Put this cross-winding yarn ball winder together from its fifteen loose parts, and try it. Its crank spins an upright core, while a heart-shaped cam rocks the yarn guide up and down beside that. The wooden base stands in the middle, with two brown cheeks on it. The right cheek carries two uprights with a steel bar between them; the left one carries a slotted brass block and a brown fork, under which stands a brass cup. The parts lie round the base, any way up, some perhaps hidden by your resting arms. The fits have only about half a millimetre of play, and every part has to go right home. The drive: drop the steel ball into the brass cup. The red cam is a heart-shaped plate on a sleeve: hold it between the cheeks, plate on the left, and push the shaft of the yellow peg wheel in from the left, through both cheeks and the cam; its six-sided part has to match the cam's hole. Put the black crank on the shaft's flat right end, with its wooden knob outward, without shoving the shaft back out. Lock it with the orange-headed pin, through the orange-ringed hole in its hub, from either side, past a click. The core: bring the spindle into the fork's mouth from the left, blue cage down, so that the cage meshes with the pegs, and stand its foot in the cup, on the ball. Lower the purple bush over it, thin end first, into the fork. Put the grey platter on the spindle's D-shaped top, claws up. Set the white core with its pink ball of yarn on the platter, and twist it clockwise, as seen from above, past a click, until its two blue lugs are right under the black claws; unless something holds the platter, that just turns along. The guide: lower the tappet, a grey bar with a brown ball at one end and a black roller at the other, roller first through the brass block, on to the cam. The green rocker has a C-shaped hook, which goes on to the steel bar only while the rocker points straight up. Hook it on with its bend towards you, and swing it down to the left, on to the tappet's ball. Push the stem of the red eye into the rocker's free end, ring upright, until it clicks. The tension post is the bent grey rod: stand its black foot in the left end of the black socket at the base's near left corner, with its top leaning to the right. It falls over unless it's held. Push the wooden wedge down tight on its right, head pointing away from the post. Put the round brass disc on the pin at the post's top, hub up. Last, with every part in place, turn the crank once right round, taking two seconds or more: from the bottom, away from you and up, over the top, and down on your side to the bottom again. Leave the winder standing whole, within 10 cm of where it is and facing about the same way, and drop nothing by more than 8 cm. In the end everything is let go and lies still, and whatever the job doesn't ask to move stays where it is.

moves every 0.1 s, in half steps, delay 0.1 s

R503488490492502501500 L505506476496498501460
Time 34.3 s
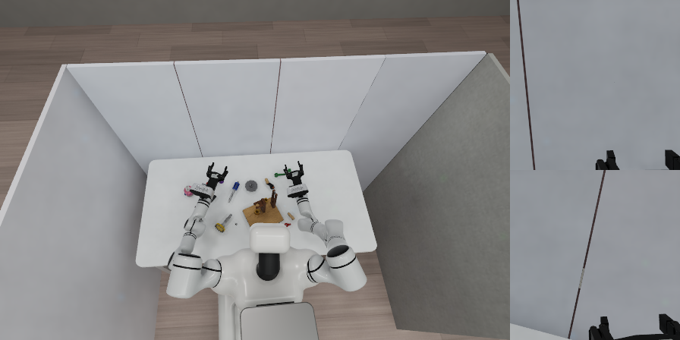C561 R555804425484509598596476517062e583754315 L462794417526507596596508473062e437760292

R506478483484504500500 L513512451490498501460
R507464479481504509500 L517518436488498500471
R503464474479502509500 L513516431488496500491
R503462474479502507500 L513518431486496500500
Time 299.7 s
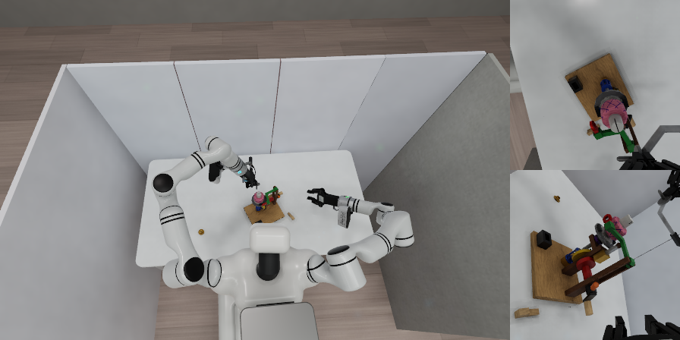C561 R569791376419542541491422562028e625716310 L507762377541591502499498600004e436683336

L516488502498498498497
L514488502
L510492501
L506496499
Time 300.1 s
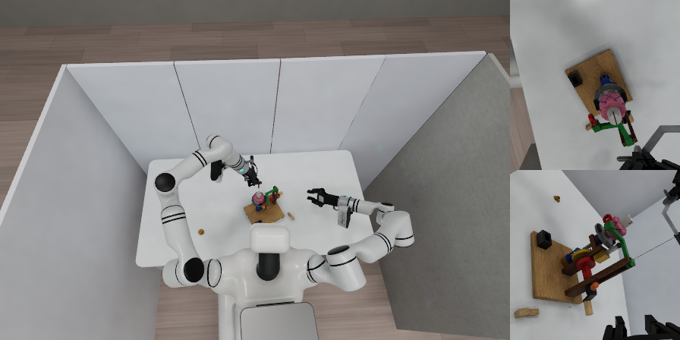C561 R569791376419542541491422562028e625716310 L508760377541591502498499600004e438683337

L504498497
L504498497
L504498499
L504498499
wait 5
R475490505508502501492
R451478507516506502492
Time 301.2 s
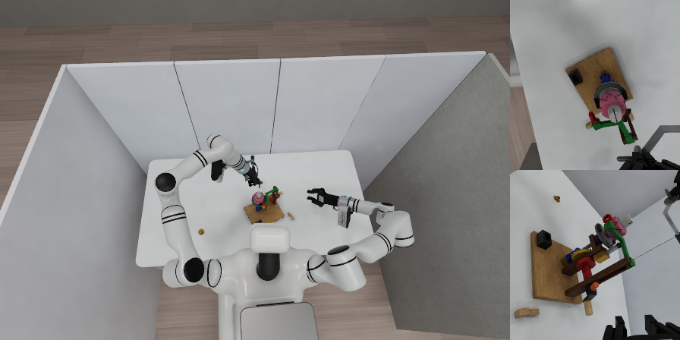C561 R568791377420542542491421561027e625716310 L509760377542591502498499600004e438683337

R435468505519506507495
R433468505521506507500
R432468507521506507500
R455478502511504506500
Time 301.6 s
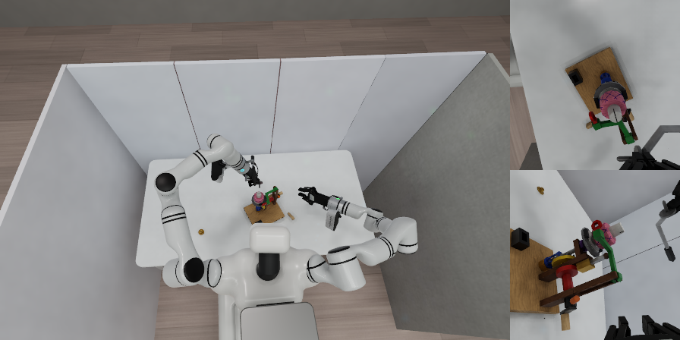C561 R556786378421533552495413548021e627716304 L509760377542591502498499600004e438683337

R457478502514504504500
R444474509520506503500
R429466505521506509500
R453476504513504506500
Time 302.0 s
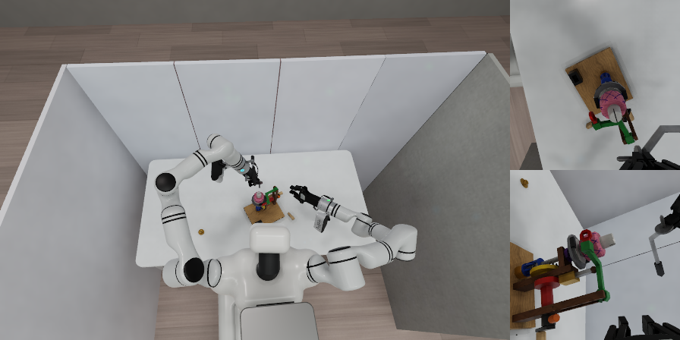C561 R544780380422522559499406535021e627723299 L509760377542591502498499600004e438683337

R455480504513504506500
R444472509520506505500
R430466507521506507500
R455476506513504506500
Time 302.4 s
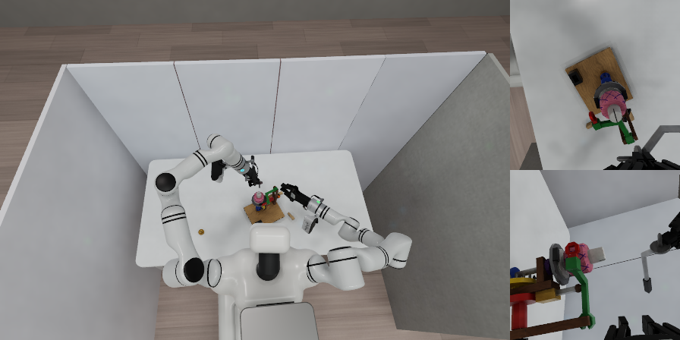C561 R535776381424514563502403524021e624731295 L509760377542591502498499600004e438683337

R457478504513504506500
R453478508518506504500
R449474505515506506500
R461480505512504504500
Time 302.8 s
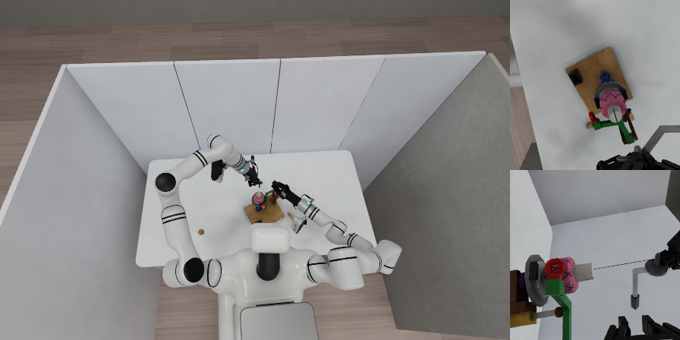C561 R525772382426505567506401513021e618741292 L509760377542591502498499600004e438683337

R473486502508502503500
R479488503508502503500
R481492504508502501500
R483492504506502501500
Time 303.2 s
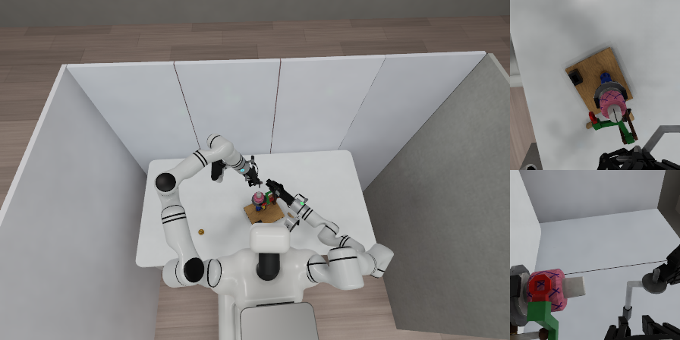C561 R519769383427499568508401506021e613747291 L509760377542591502498499600004e438683337

R486492502506502503500
R488494502
R488496502504502501500
R488494502506502499500
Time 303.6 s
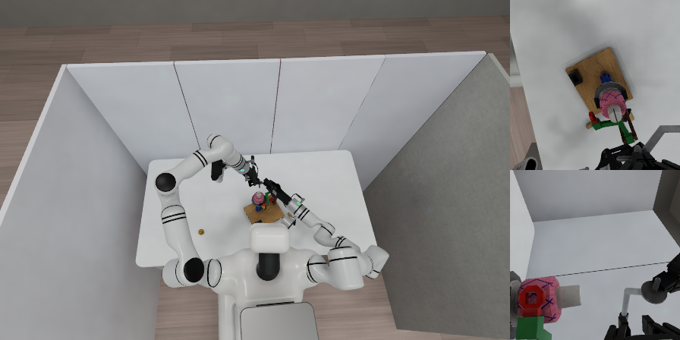C561 R516767383428495569509400503021e610750290 L509760377542591502498499600004e438683337

R490496503
R496500501
hold
hold
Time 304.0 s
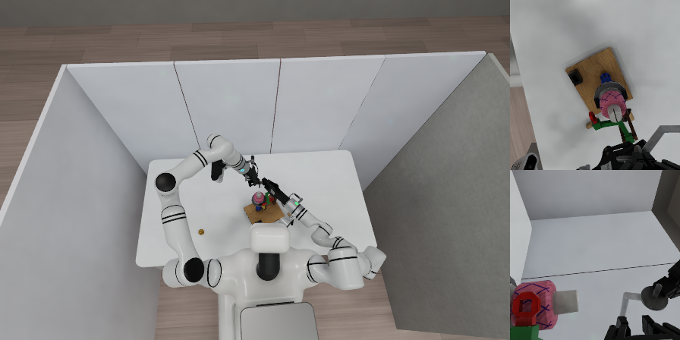C561 R514767383428494569509400501021e608751290 L509760377542591502498499600004e438683337

hold
R486500514502502502500
R472498529
R463494533
R467494534
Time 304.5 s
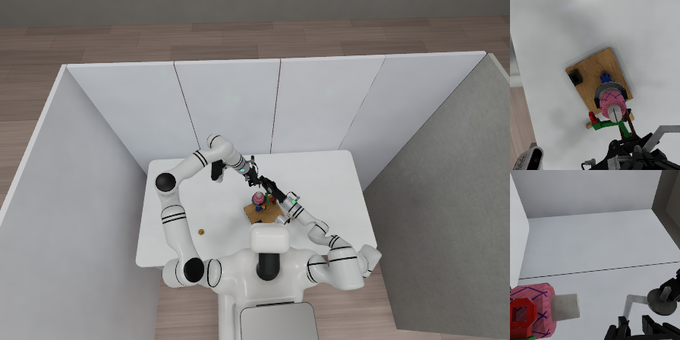C561 R510767388429493570510401500021e604753293 L509760377542591502498499600004e438683337

R479496519
R484496516500500502500
R481496520
R479496519
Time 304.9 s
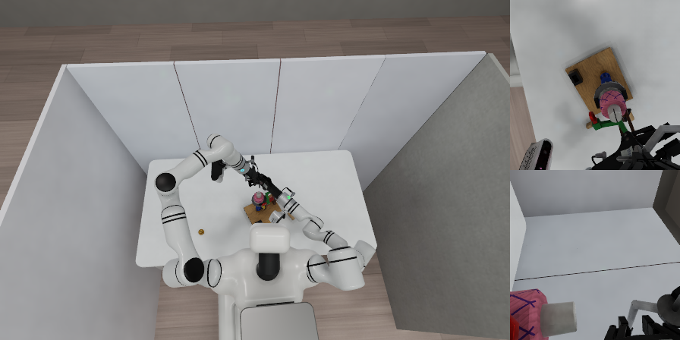C561 R506766391429493570510401500021e601755296 L509760377542591502498499600004e438683337

R486498512
R490498511
R490496511
R491496509
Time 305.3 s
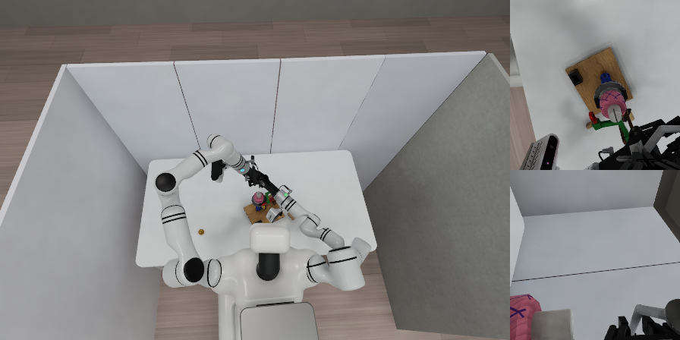C561 R503766394429493570511401500021e598755299 L509760377542591502498499600004e438683337

R491498509
R490498511
R488498511
R491498507
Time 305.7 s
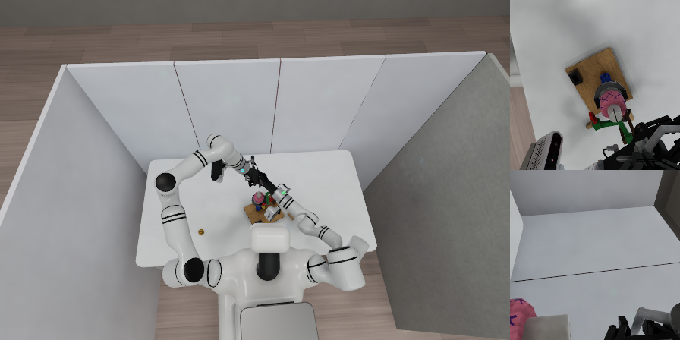C561 R502766396429493570511401500021e596756301 L509760377542591502498499600004e438683337

R496498503
hold
R500498502500500500479
R500498502500500500480
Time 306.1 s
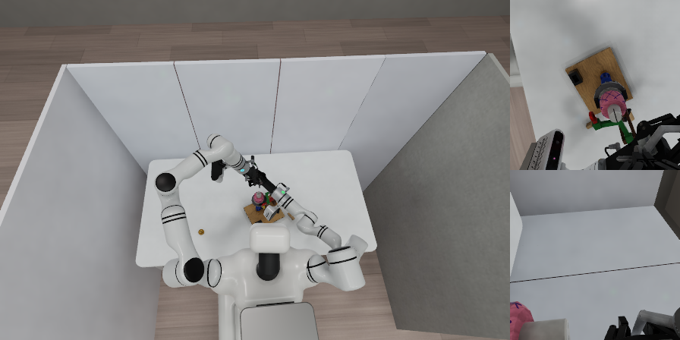C561 R501765396429493570511401500015e596756301 L509760377542591502498499600004e438683337

R500498500502500500491
R500500500500500500492
R500500500500500500492
R500500500500500500492
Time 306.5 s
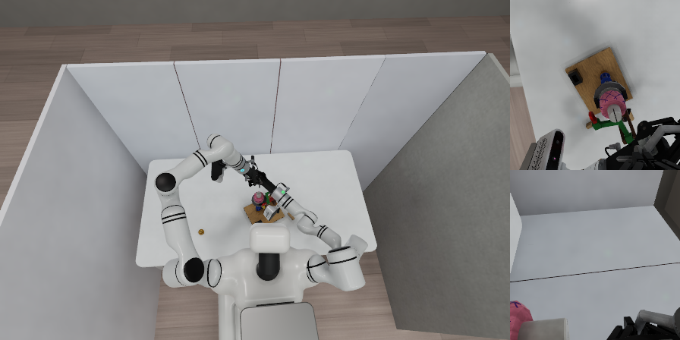C561 R501765396429492570511401500009e596756302 L509760377542591502498499600004e438683337

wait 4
L500500500500498500514
L500500500500498500513
L500500500500500500510
L497500504
L497500504
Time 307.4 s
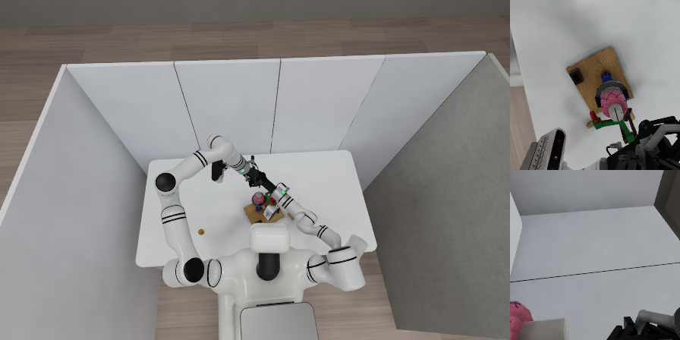C561 R501765396429492570511401500009e596756302 L509760377542591502498499600015e438682337

hold
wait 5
L496490499
L490478499
L490468501
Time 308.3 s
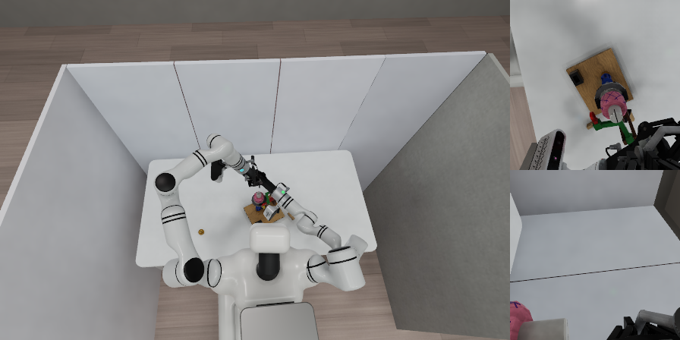C561 R501765396429492570511401500009e596756302 L508758377541591502498499600015e438682336

L490468503
R496496485497492506492 L484458502
R490490470495486509492 L478446501
R484486453494476511492 L480444501
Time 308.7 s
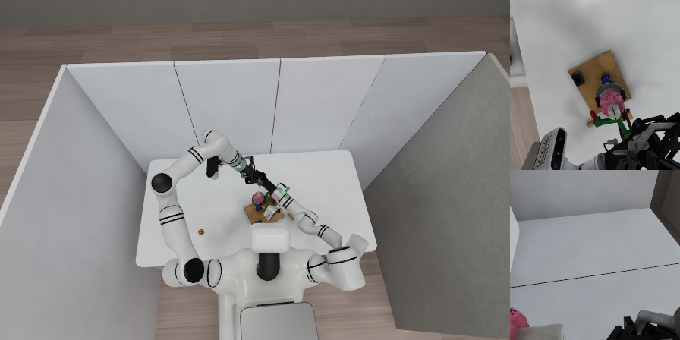C561 R500765395427491568514401502009e597755303 L505752377541591502498499600015e437679335

R480480441492470517492 L482450502
R480484439492468517492 L490470501
R480486437492468517492 L498488502
R482484437492468515492
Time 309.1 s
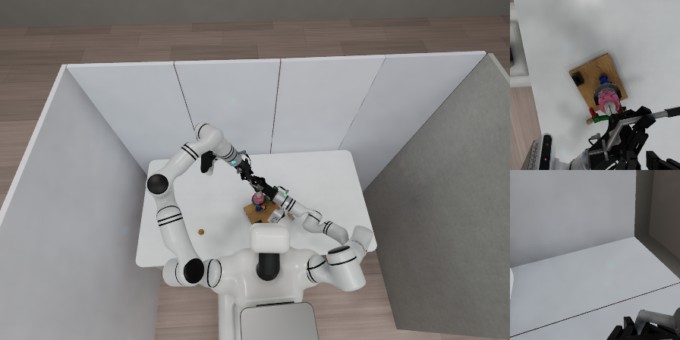C561 R496759381415483550527405514009e602748310 L502744377541591502497499600015e436675333

R483484435490468515492
R487490434484468512492
R491496432481470509492
R501502436475476503492
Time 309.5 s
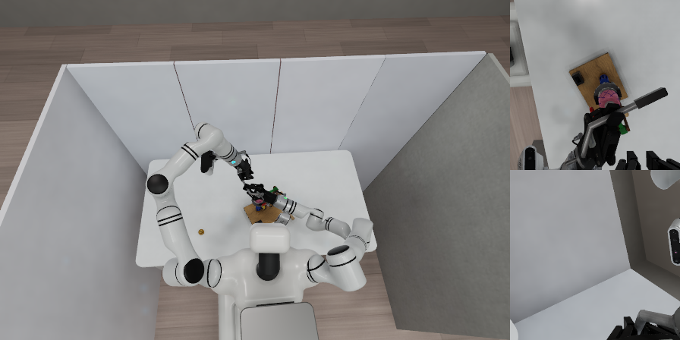C561 R494756370408479534532410529009e604744314 L502744377542591502497499600015e436675333

R506508438470478496492
R511512445467482490492e543450510
R517520452468486486492
R519522450468488484492
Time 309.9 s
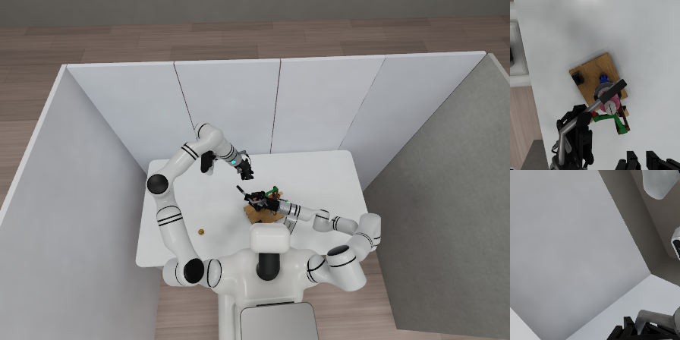C561 R495758359404488524523418553009e611736316 L502744377542591502497499600015e436675333

R520522454468488482492
R520520456466490481492
R520522458468490482492
R519528460468492482492
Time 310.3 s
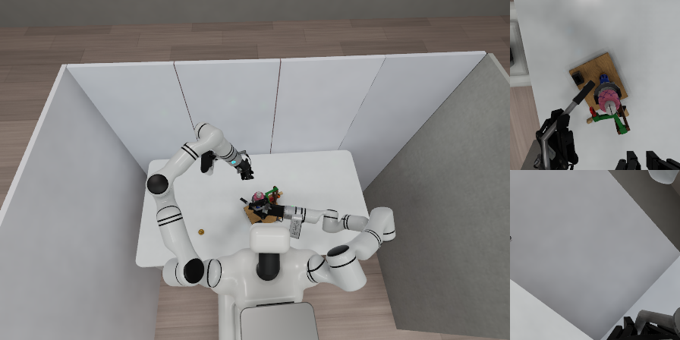C561 R499763350402505518509432573009e617725317 L502744377542591502497499600015e436675333

R518534470466498481492e517464496
R517542478466502479492e515478490
R515544490470508480492
R514550502472512480492
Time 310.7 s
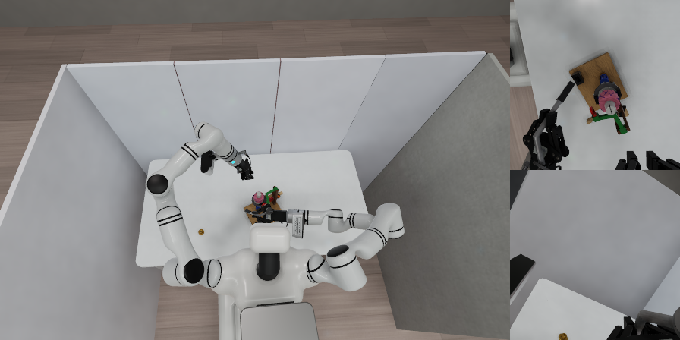C561 R503771345404525514501453588009e620717318 L502744377542591502497499600015e436675333

R510556503470514480492
R509560509473518478492
R509560511474518480492
R504558513474520480492
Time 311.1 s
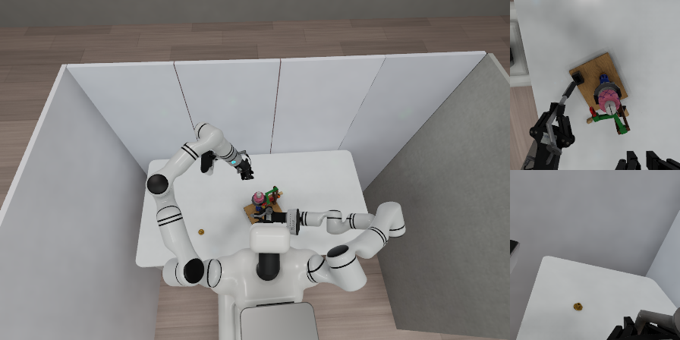C561 R506784347411542519507472596009e620717319 L502744377542591502497499600015e436675333

R504558515474520480492
R503554510474518482492
R506554513476516481492
R501532508485510488492
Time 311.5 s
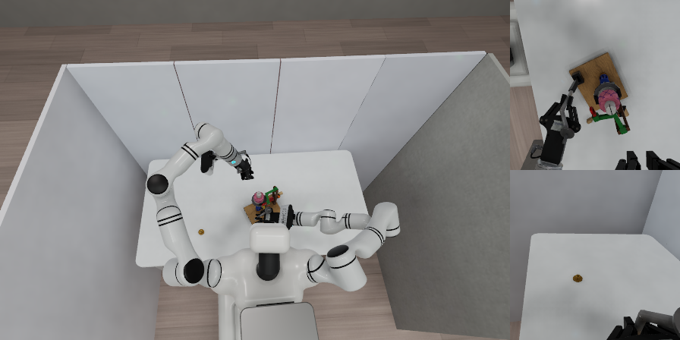C561 R507796351421558522518489598009e618720320 L502744377542591502497499600015e436675333

R499526506489508490492
R503530506487510490492
R503528508489510490492
R503522508491508493492
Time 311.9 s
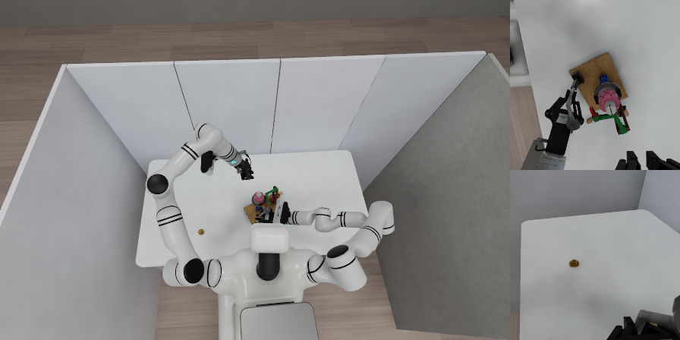C561 R508801352426564521523494597009e615722322 L502744377542591502497499600016e436675333

R501514504493506495492
R501514504495504495492
R500514502495504495492
R501516504495504495492
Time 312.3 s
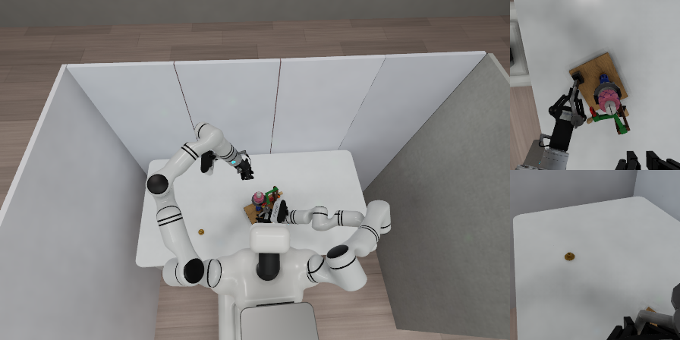C561 R508804353430568521527498596009e614724323 L502744377542591502497499600016e436675333

R501514504493504495492
R501514504495504495492
R502510500e496508499
R500504498
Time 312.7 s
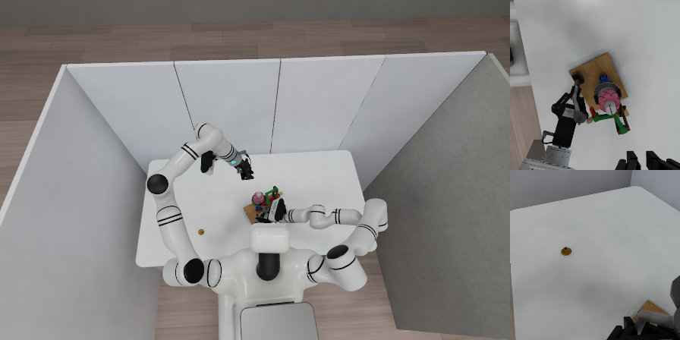C561 R508807354432571520530501595009e612724325 L502744377542591502497499600016e436675333

hold
hold
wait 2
R500508500
R500514500498502500492
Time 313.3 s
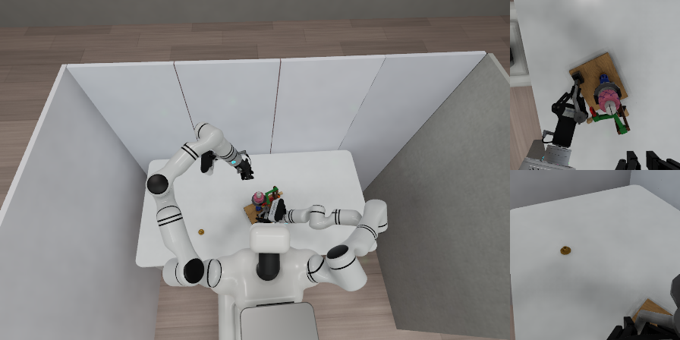C561 R508807354432571521530501595009e612725324 L502744377542591502497499600016e436675333

R502518498
R502514498
R502512498
R500510498
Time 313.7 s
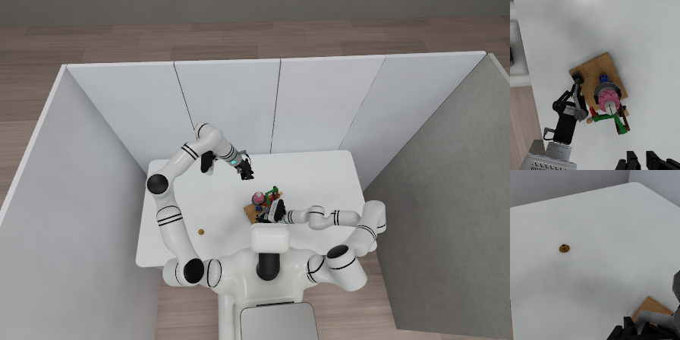C561 R508809354433571521531502595009e611727324 L502744377542591502497499600016e436675333

R500512498
R502514498
R502510498
R504506501
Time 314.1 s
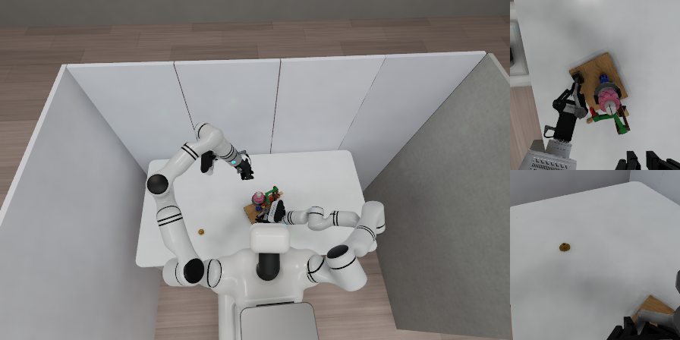C561 R508811354433571521531502595009e611728324 L502744377542591502497499600016e436675333

hold
hold
R500510498
R498516498
R498516498
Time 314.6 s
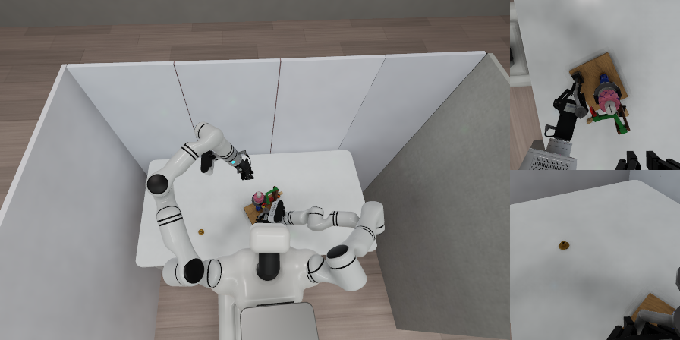C561 R508813354433571521531502595009e610728324 L502744377542591502498499600016e436675333

R498514498
R498514498
R498516498
R500512498
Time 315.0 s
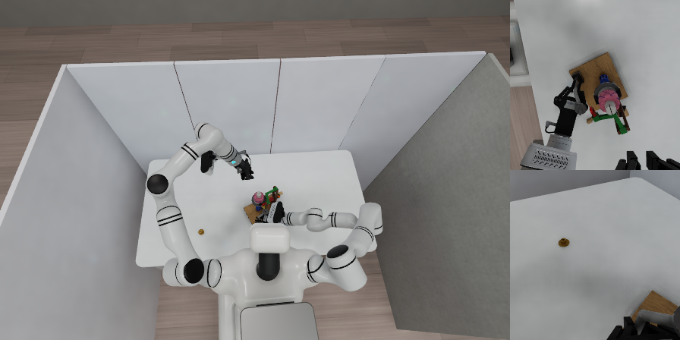C561 R508816353433571521531502595009e609730323 L502744377542591502498499600016e436675333

R500504500
R500502500
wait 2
R504500501497500508492
R510500503494500513492
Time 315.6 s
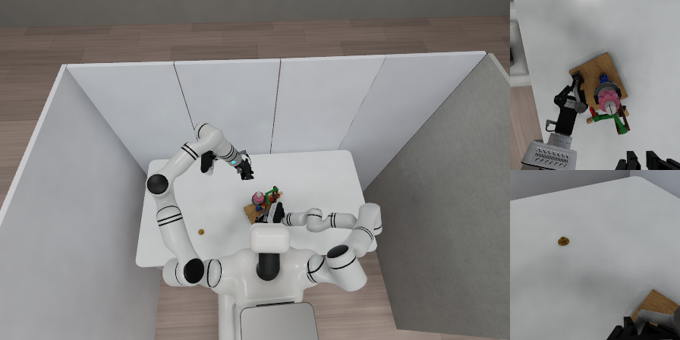C561 R508816353432570520531503595009e609730324 L502744377542591502498499600016e436675333

R513500506492500517492
R515500506491500519492
R515502506491498519492
R515502506492498517492
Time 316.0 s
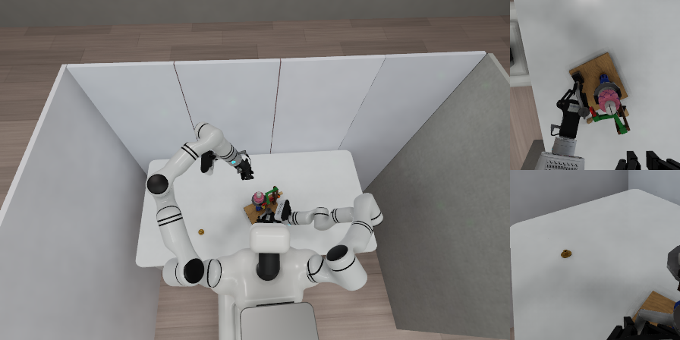C561 R510816355422561515530515594009e607724329 L502744377542591502498499600016e436675333

R509504505497500510492
R509504505494500511492
R511502506492500517492
R511504506494500511492
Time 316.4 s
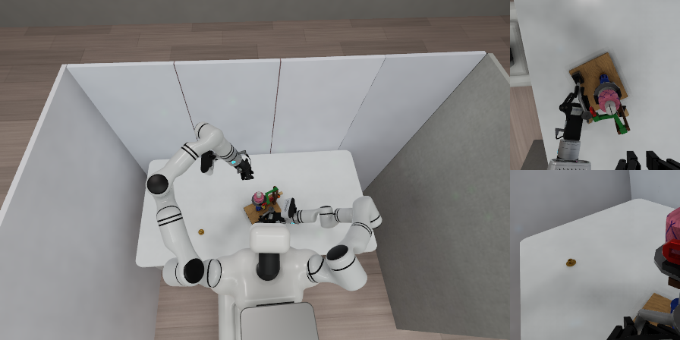C561 R512816355417554513528521594009e606727328 L502744377542591502498499600016e436675333

R509504505495502509492
R508502503492500515492
R508504503495500509492e496526485
R504504503e504512488
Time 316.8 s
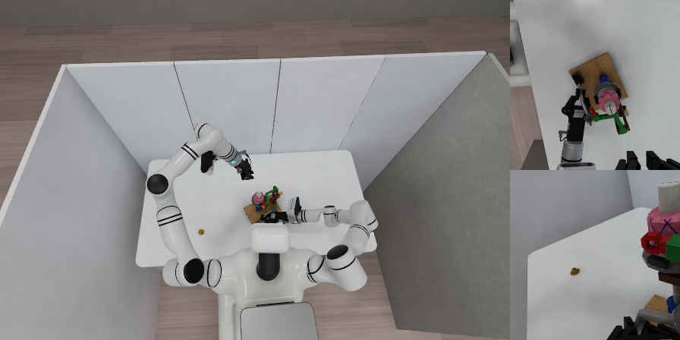C561 R513816356412547510526528593009e605731326 L502744377542591502498499600016e436675333

hold
hold
hold
R500500502500502500514
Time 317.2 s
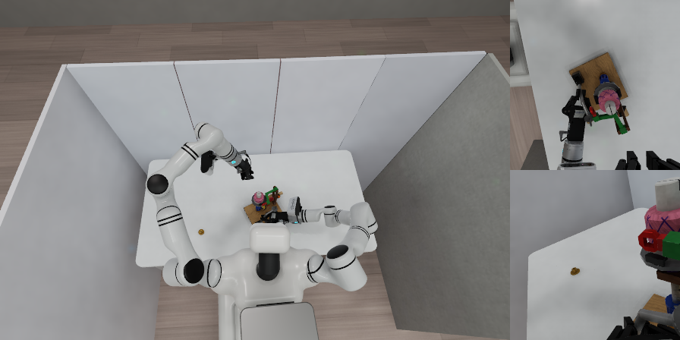C561 R514816356412547510526528593009e605733325 L502744377542591502498499600016e436675333

R500500502500502500514
R502500500500500500511
hold
hold
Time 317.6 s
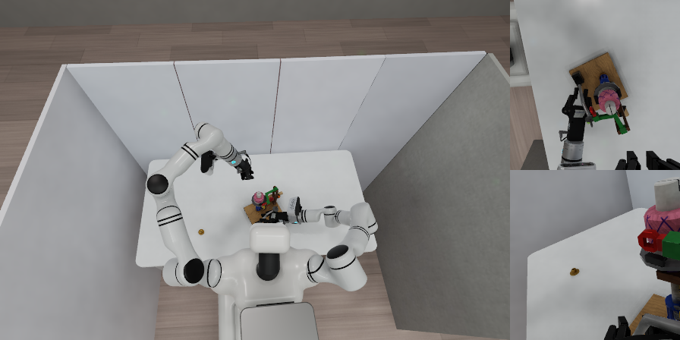C561 R514816356412546511526528592021e605733325 L502744377542591502498499600016e436675333

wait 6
R512494498
R525486495
R535480493
R540478491
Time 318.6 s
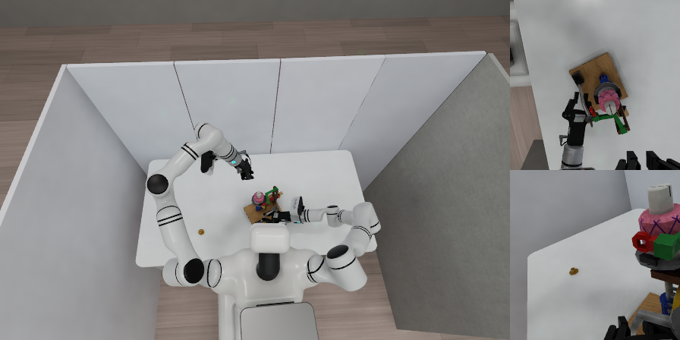C561 R517814356412547511526528592021e608731324 L502744377542591502498499600016e436675333

R548476490496504499500
R552474489490508499500
R542478489482516498500
R532484490478522497500e539472469
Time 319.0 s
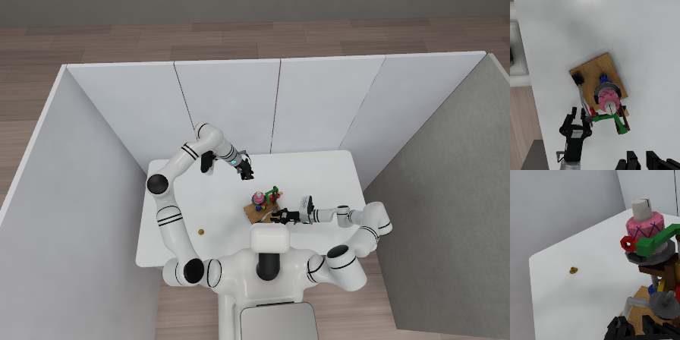C561 R528809355414549514533533588021e615723321 L502744377542591502498499600016e436675333

R528488488474526497500e537474465
R527482496474530497500
R527482494474528497500
R528484490474528497500
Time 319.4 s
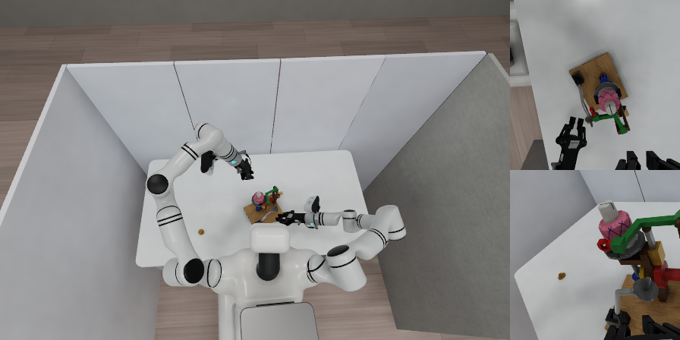C561 R534807353419554521550548572021e622716315 L502744377542591502498499600016e436675333

R530486490474528497500
R530484490472528496500
R530486490473528494500
R530488488474526495500e515464476
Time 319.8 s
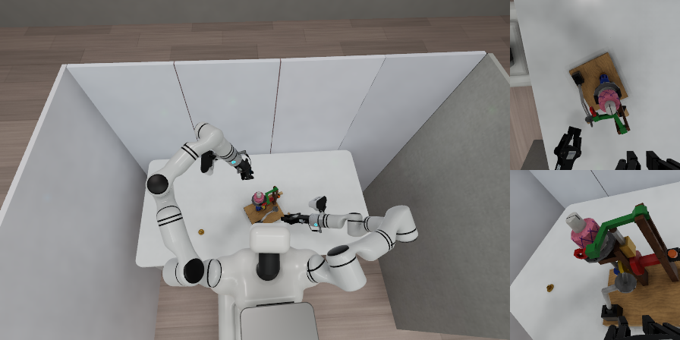C561 R540804352425561526564558551021e625709312 L502744377542591502498499600016e436675333

R526488487474528499500e516474472
R525488493478530501500
R519492491479530503500
R518496488479532505500
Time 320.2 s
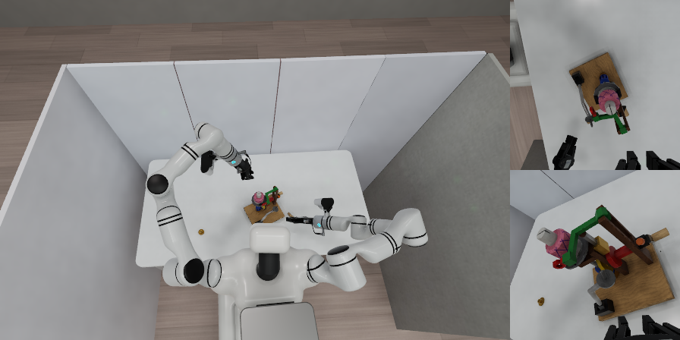C561 R547802350432567530573565522021e629704306 L502744377542591502498499600016e436675333

R514498488481532509500
R512500487482532512500
R510504487484534514500
R506506485484536514500
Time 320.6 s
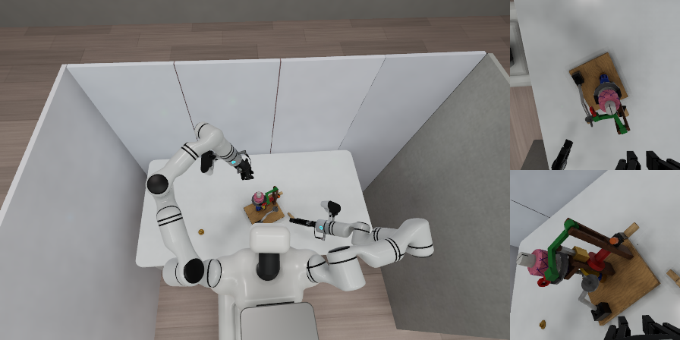C561 R550803348434566536571571498021e631705298 L502744377542591502498499600016e436675333

R506508487486536514500
R504506488486534516500
R506506487486534516500
R506504487486534514500
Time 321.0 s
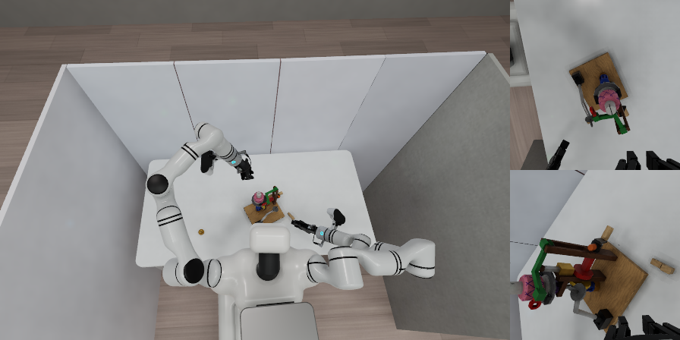C561 R552805345439564546557576471021e632713282 L502744377542591502498499600016e436675333

R506506489486536514500
R505504491486536514500
R506504489486534514500
R506504489488534517500
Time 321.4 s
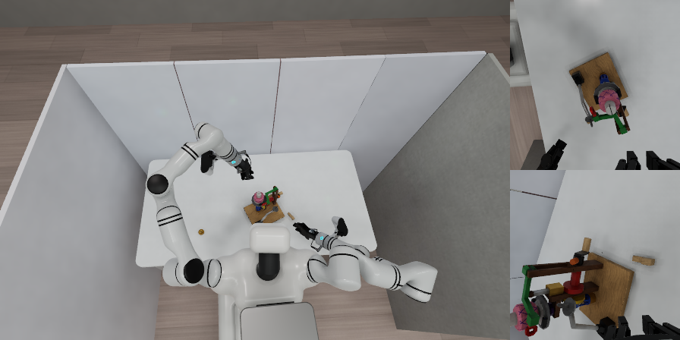C561 R554807342444564553543577452021e629719268 L502744377542591502498499600016e436675333

R508506489486536516500
R510506489486536514500
R507504491486536514500
R507506491486536514500
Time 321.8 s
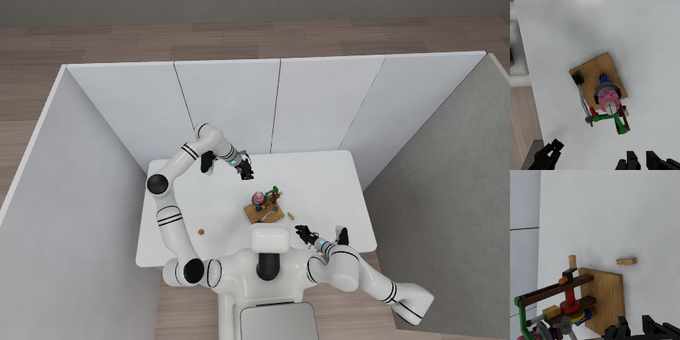C561 R556808339452564560520574436021e621724254 L502744377542591502498499600016e436675333

R509504491488536515500
R509504491486536516500
R509508495485534518500
R510510501487532518500
